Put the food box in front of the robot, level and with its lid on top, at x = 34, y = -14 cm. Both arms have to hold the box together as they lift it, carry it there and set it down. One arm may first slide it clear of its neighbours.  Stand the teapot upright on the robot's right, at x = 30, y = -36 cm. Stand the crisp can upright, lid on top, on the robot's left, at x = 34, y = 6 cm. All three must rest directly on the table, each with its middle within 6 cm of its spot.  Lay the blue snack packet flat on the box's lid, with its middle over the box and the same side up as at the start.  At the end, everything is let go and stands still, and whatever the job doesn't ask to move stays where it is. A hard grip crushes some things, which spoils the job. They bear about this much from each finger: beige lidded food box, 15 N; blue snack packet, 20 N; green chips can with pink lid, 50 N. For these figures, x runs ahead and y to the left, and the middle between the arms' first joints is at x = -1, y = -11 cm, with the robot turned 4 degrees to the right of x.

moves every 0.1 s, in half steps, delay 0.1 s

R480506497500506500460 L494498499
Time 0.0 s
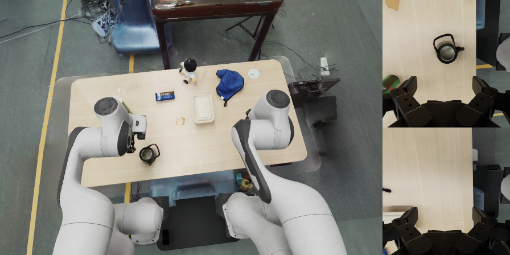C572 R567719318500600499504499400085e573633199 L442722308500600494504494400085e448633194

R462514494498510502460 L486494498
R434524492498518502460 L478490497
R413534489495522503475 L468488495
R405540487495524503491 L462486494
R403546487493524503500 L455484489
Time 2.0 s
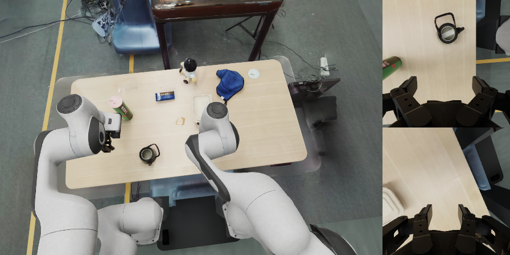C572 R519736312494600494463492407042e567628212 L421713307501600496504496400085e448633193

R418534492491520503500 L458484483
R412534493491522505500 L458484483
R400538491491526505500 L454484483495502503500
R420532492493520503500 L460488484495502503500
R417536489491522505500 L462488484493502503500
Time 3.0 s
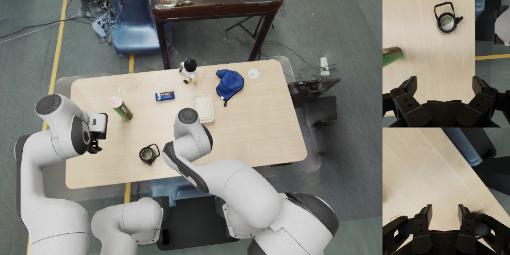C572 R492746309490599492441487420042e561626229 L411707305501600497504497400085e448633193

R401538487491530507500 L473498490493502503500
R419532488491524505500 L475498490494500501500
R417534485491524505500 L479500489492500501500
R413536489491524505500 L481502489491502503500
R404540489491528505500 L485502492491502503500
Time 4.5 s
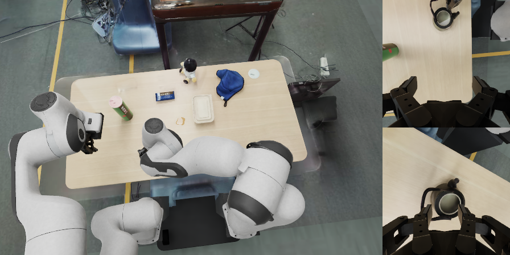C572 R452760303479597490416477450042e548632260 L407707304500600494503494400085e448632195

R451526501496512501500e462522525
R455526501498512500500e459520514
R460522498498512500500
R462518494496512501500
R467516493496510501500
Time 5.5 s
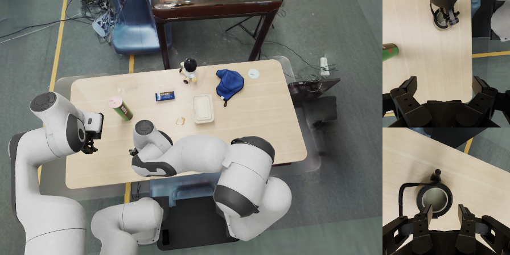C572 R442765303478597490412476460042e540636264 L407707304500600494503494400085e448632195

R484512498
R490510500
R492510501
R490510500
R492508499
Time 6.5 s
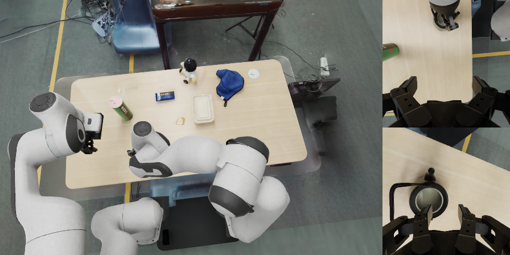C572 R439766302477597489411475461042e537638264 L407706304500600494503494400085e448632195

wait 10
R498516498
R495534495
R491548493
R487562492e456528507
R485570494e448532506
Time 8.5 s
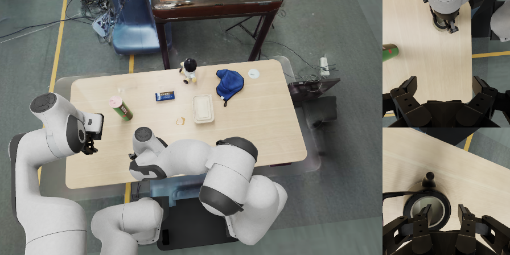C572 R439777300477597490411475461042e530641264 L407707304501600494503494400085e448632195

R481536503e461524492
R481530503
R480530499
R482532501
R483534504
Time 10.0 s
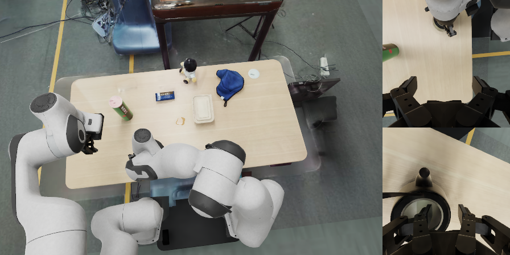C572 R436784300477597489411475461042e523646263 L407707304501600494503494400085e448632195

R500496500
R500494500
R502494498
R502494498
R502496498
R504496499
R504496499
R504496499
R504496499
R504496499500500500460
R504496499500500500460
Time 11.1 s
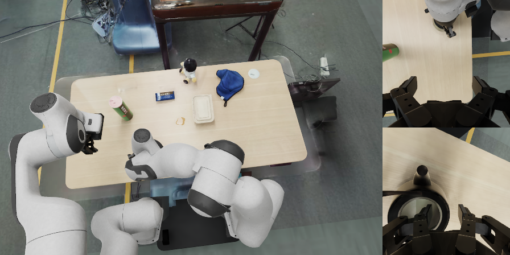C572 R435784300477597490411475461040e523646263 L407707304501600494503494400085e448632195

R505498497500500500461
R505498497500500500476
R505500497500500500485
R504500499500500500485
R502500498500500500485
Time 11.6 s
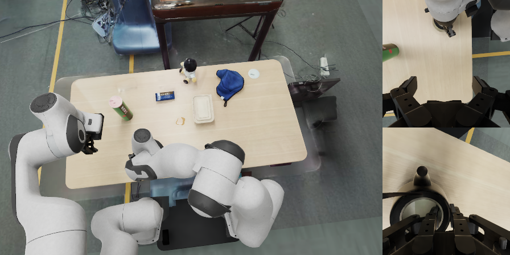C572 R435784300477597490411475461015e523646263 L407707304501600494503494400085e448632195

hold
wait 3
R500482500
R500464500
R498440500
R498420500
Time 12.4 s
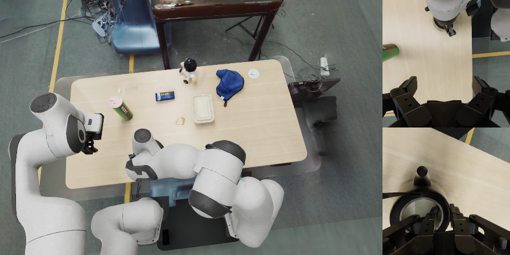C572 R436782300477597490412474461015e524645262 L407707304501600494503494400085e448632195

R500416500
R504420501e530466460
R506446501e519476469
R504470499
R501488496
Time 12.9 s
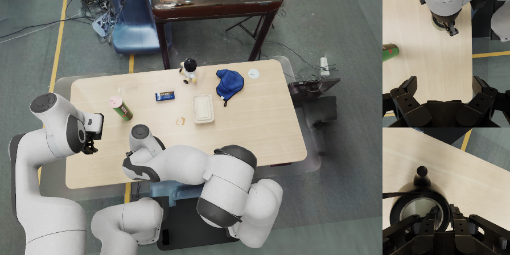C572 R436770301476597490412474460015e529640257 L407707304501600494503494400085e448632195

R501498496
R500498500496504497490
R498496502
R496496501
R492494501
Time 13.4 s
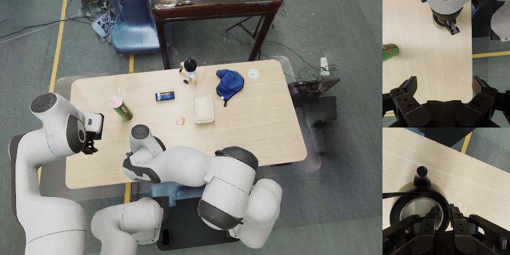C572 R437770300477597489412475460015e530639256 L407707304501600494503494400085e448632195

R492494501
R492496501
R496498501
hold
hold
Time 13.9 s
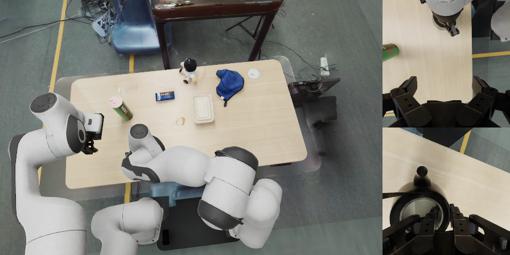C572 R436769300477597489411474461015e530639256 L407707304501600494503494400085e448632195

hold
R520502503
R540502506
R570502507
R594500508
R606496508
R612492509
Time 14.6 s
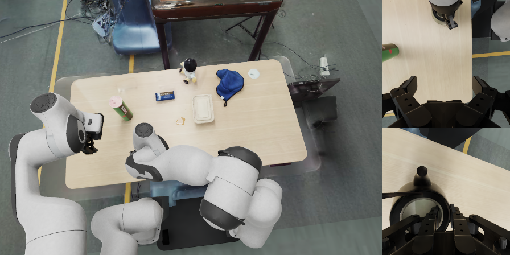C572 R443770301478597488410475463015e532638256 L407707304501600494503494400085e448632195

R614490509504496503490
R614490507506496503490
R585492503506496503490
R585492503505494505490
R587494503505494505490
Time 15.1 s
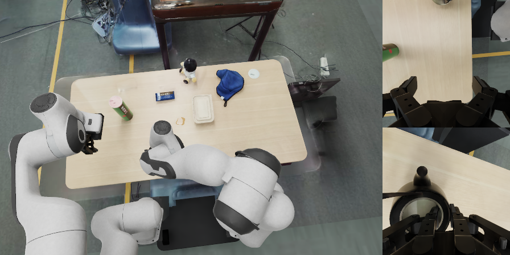C572 R460770303479597488410476464015e541633254 L407707304501600494503494400085e448632195

R600496507503494505490
R582496508504496503490
R586494509506496503490
R588492507506496503490
R598492507506494503490
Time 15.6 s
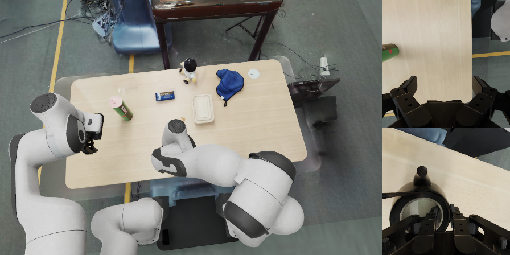C572 R474770305478597488410475464015e548630252 L407707304501600494503494400085e448632195

R580492504505494505490
R584492507505496505490
R588492505505496505490
R598494507506496503490
R578494506506494503490
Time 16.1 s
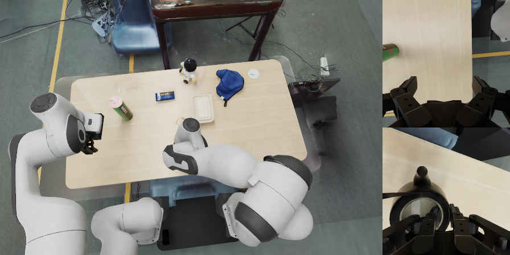C572 R488770306478597488410475464015e555628250 L407707304501600494503494400085e448632195

R582492504506494503490
R586492505506494503490
R600494507506494503490
R582494504506494501490
R586492505506494501490
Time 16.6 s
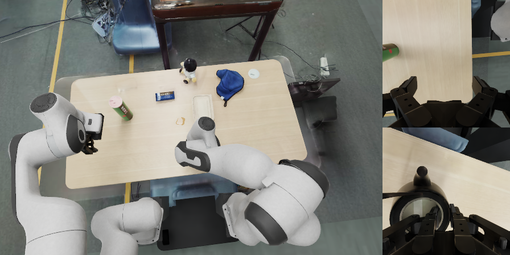C572 R503770308477597488410474465015e562626247 L407707304501600494503494400085e448632195

R589492503506492501490
R601492503504492501490
R581494502504492501490
R585492501504492501490
R587492501504492501490
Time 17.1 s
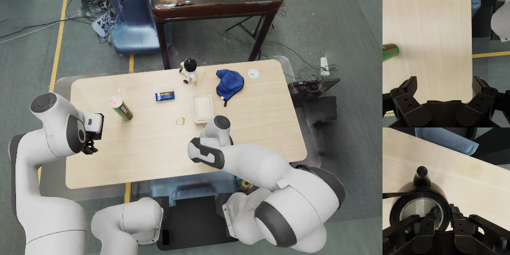C572 R517770310477597488410474465015e568625245 L407707304501600494503494400085e448632195

R599494503504490501490
R579494502504492501490
R583492501506492501490
R585492501506492501490
R597494501504492501490
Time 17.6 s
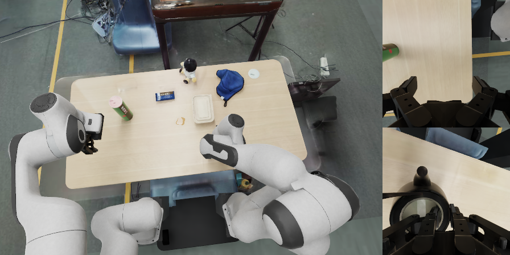C572 R531770311477597488410474465015e574625242 L407707304501600494503494400085e448632195

R577494500504492501490
R581494500504492501490
R583496501506492499490
R593498502506492499490
R591514502504492501490
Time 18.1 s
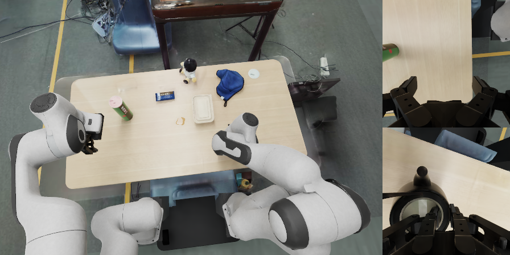C572 R546770313477597488410474465015e578625240 L407707304501600494503494400085e448632195

R581526500504492501490e494500513
R557526497504492499490
R535540497503492496490
R518548499503492496490
R512554500503492496490
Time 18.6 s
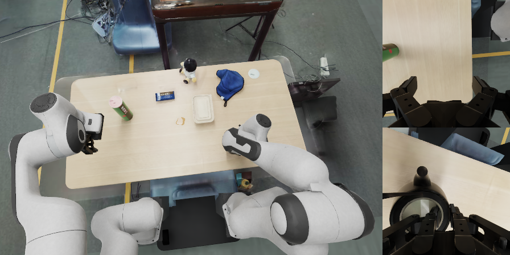C572 R556773313474596489411472464015e578625240 L407707304501600494503494400085e448632195

R510546502503492494490
R510542502501492494490
R507536505503494494490
R507532509503494496490
R508526511505494495490
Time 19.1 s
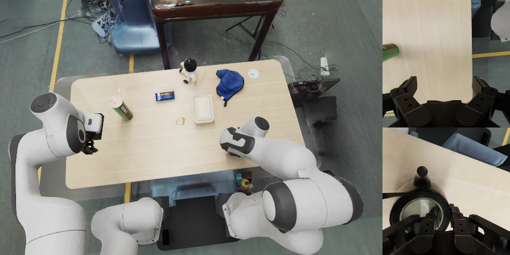C572 R557779312475596489411472464015e574626247 L407707304501600494503494400085e448632195

R510524512503494494490
R511524510505494495490
R511526510505494497490
R511528508503492496490
R511524508503492494490
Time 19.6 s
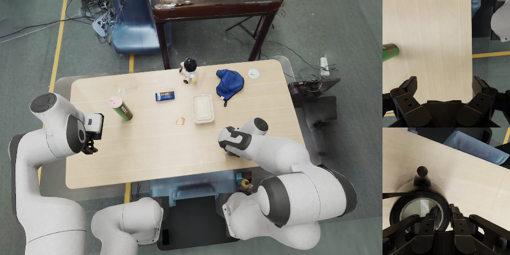C572 R556781312474596489411472464015e572626251 L407707304501600494503494400085e448632195

R511520510503492494490
R511516510503494494490
R511512508505494497490
R511512508505494497490
R509512507505494497490
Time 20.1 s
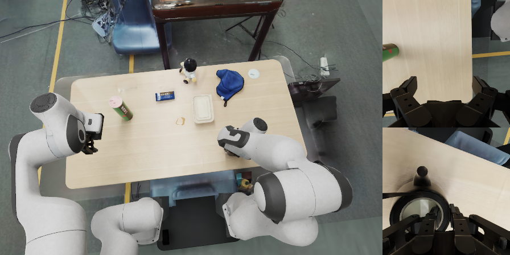C572 R557782312475596489411472464015e570627253 L407707304501600494503494400085e448632195

R509512505503494496490
R506510503
R502506502
hold
hold
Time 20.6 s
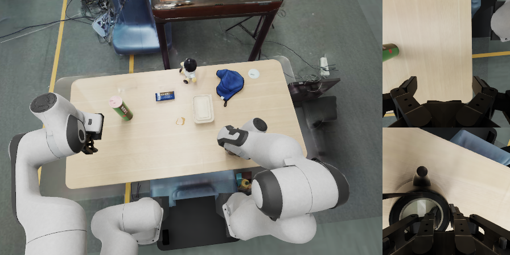C572 R558784313476597490412474461014e569627254 L407707304501600494503494400085e448632195

hold
hold
R500502498500500498527
R500502498500500498527
R500502498500500498527
R499500496498500500516
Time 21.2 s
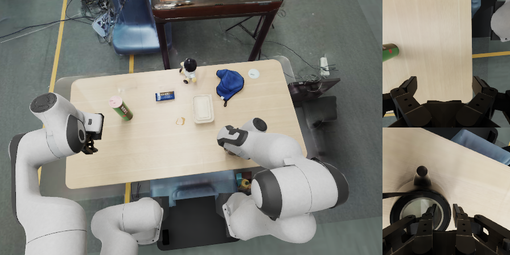C572 R558784314477597490412475461032e569627255 L407707304501600494503494400085e448632195

R499498496
R498498498
R498496498
R498496498
R498496498
R498496498
R498496498
R498496500
R502482502
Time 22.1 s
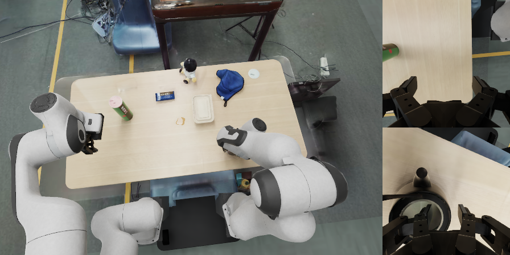C572 R558784313477597489412475461041e569627255 L407707304501600494503494400085e448632195

R505470505
R509456505
R511444506
R514438504503504505500
R514436504503504505500
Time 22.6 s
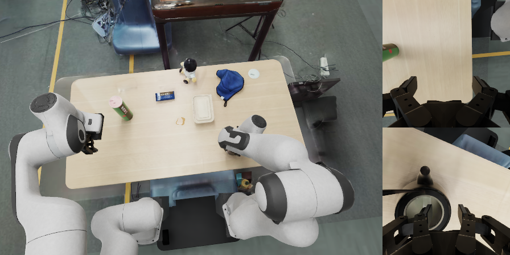C572 R559780314479597487411476460041e572626251 L407707304501600494503494400085e448632195

R514428502503504505500
R514422500503502505500
R514422500503502505500
R512424502505502505500
R508446501
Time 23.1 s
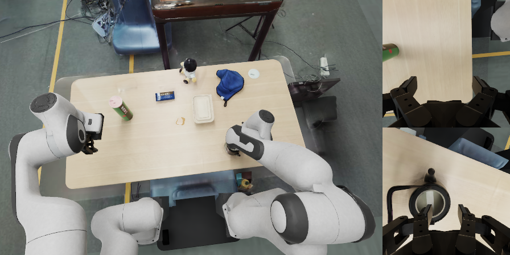C572 R562769315478597488411475461041e579625238 L407707304501600494503494400085e448632195

R504468499
R501484496
R501496494
R501498492
R503498492
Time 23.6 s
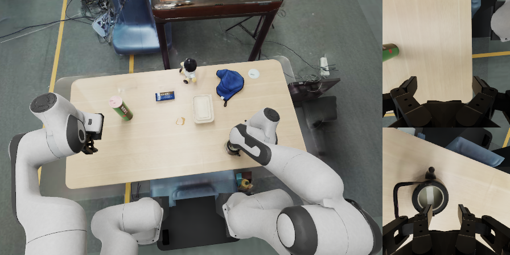C572 R562763316476597489412474461041e582626232 L407707304501600494503494400085e448632195

R503498494
R501498494
R499498496
R499496496
R498496498
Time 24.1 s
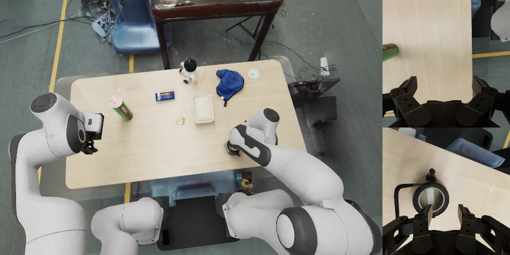C572 R563764315477597489411474461041e582626231 L407707304501600494503494400085e448632195

hold
hold
hold
hold
hold
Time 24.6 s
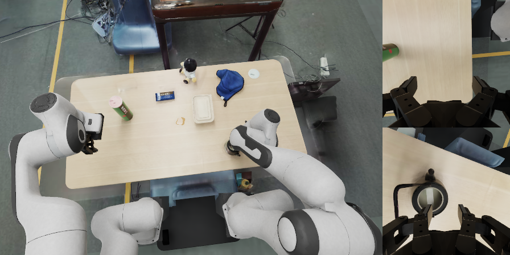C572 R562763315476597490411474461041e582626230 L407707304501600494503494400085e448632195

hold
R498502510500496500533 L513510510500500498490
R495500517504490501533 L527518520501498496490
R491498531506484503532 L549534534501498492491
R489496545509478505518 L568546545502498488500
R486496550509476507505 L574552546500500486500
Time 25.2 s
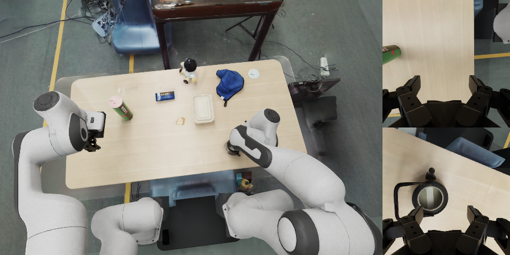C572 R562762316476597491413475458072e582626230 L410709307502600495504495400075e447632197

R482500562511474508500 L578556544500500486500
R482504568511474510500 L578556544500498484500
R480506576511472510500 L578556546502498484500
R482510580511472508500 L578556546502498484500
R483512584511472508500 L578554544502498484500
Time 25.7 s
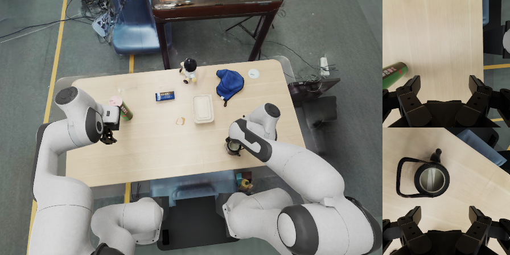C572 R559759324473596494421474444075e582626234 L423718316510599496503496400075e444629205

R483512586511472508500 L580554545500498484500
R485514587511472508500 L580554545500498484500
R485514585511472506500 L580554547500498486500
R485514583511472506500 L578554546502498486500
R484514578509472505500 L578554546502498486500
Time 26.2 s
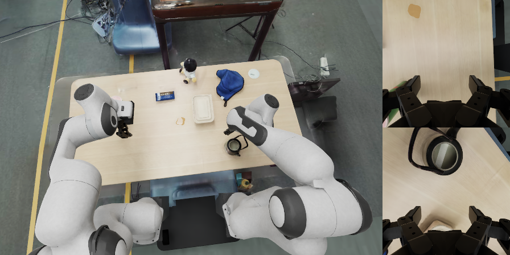C572 R555758336469595497433475430075e578626243 L437727326518598497504496400075e443626215

R484514577509470507500 L578552546502498484500
R484514577511470508500 L576550548500498484500
R485516575511470508500 L575550550500498484500
R485516573511472506500 L575548552502500484500
R485518571511472506500 L574546556502500486500
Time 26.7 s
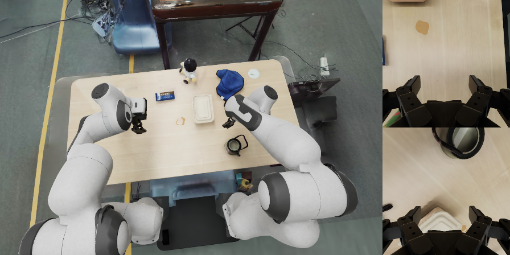C572 R552757346465593498446477419075e573627252 L450738334527596498506497400075e443625227

R485518569511472506500 L574546558502502484500
R483520568513470508500 L574546558502504484500
R484520566513470508500 L572546560504504484500
R486522565513470508500 L572548560504504484500
R486524565513472508500 L574548560504502484500
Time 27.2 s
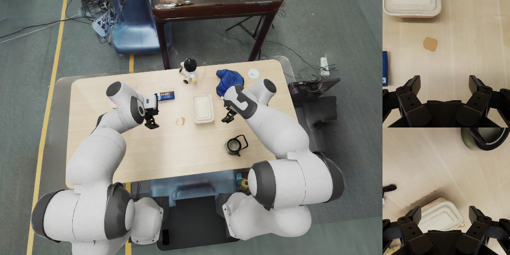C572 R550758354461592498461481410075e568629260 L464747343535594500507497400075e445626241

R488524563513472508500 L574546560504502486500
R491526561513472508500 L574546562504504486500
R491526559513472508500 L574546562504504484500
R489526559515472508500 L573546564504504484500
R489528557515472508500 L573546564506502485500
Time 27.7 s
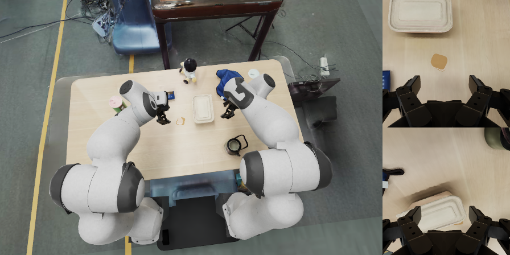C572 R547759361457590497477486404075e564631267 L477756352542591500507497400075e449630256

R488528555515472508500 L573546564506502485500
R488530553515472508500 L573546564506502485500
R491526543511478508500 L553530549506502489500
R492526541511480508500 L550526546506502489500
R492526539509482507500 L546520543506502489500
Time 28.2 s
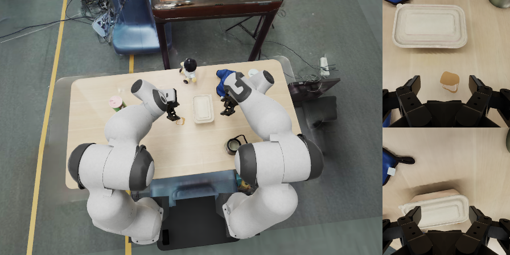C572 R546761366454589496492492401075e562634272 L489765361549587501507497400075e453636269

R492526539509484507500 L544516543508502489500
R492524539509486505500 L540516541507502491500
R492524537509486505500 L535514536507502493500
R493522533507488505500 L528508529507502493500
R493522531507490505500 L524504526507502493500
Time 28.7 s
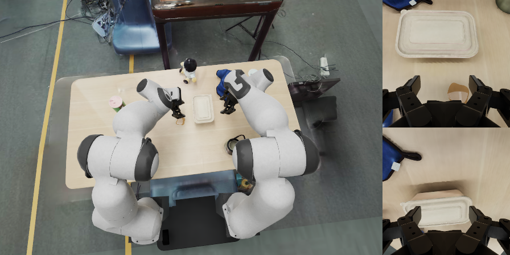C572 R545762369452588495499494400075e561636276 L496770365552585501507497400075e455640275

R493522531507492505500 L521500523507502493500
R493522529507492505500 L521500523507502495500
R493522529507492505500 L521500523507502495500
R493522529507492505500 L521500523505502493500
R493520529507492505500 L521500521505502493500
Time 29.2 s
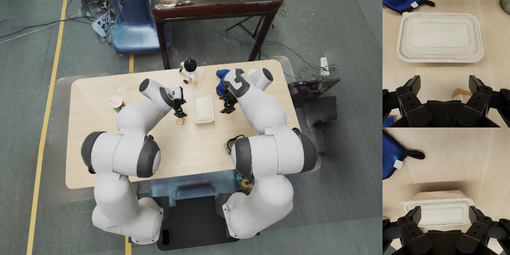C572 R545763370452588495502496400075e560637277 L499772368554584502507497400075e456642278

R494520527507492505500 L515498519505502495500
R494518527505494505500 L512494516507502495500
R494518525505496505500 L510492514507502495500
R494518523505496505500 L508490511507502495500
R494518523505496505500 L508488511507502497500
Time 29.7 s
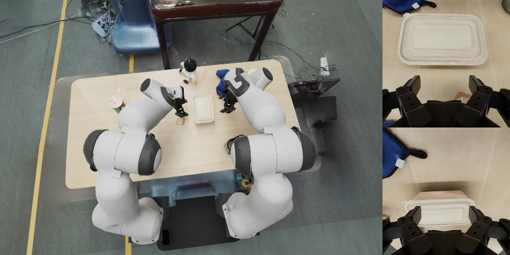C572 R545763371451587495504496400075e560638279 L500773369554584502507497400075e457643279

R494518523506496503500 L506490511507502497500
R497516520504496503500 L507490509
R498512514 L503494507
R499506508 L502496502
hold
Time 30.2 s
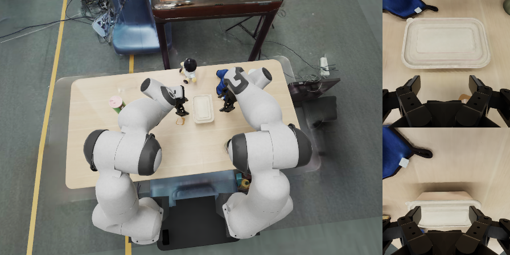C572 R544766374450587496506498400075e559640281 L501772370556583503507500400075e457643279

R500496500
R498494498
R499494496
R499494496
R499494496
R499494496
R501494496
R501494496
R501496496
R501496494
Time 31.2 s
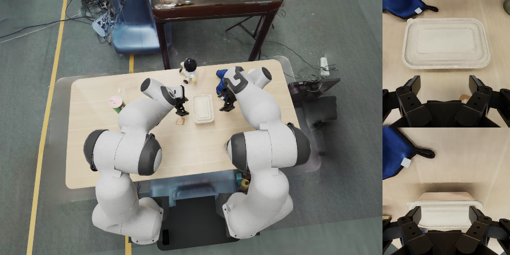C572 R544766375450586496506499400075e559640282 L501772370556583504507500400075e457643279

R501498494
R501500494
R501502494
R501502496
hold
